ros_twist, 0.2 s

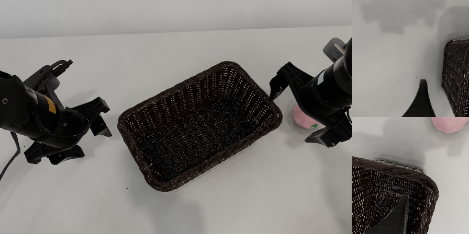R 269 -201 141, 19 14 -97, -77 -60 -24, 88. L 234 158 143, 20 -22 -95, 48 -83 29, 54. Camera 7 -10 606, 50 4 -87, -2 -100 -5

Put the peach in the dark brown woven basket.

right_twist: {linear: {x: 0.075, y: -0.121, z: -0.011}, angular: {x: -0.14, y: 0.09, z: 0.20}}
right_gripper: {position: 0.088}
left_twist: {linear: {x: 0.001, y: -0.002, z: 0.000}, angular: {x: 0.00, y: 0.00, z: 0.00}}
left_gripper: {position: 0.055}
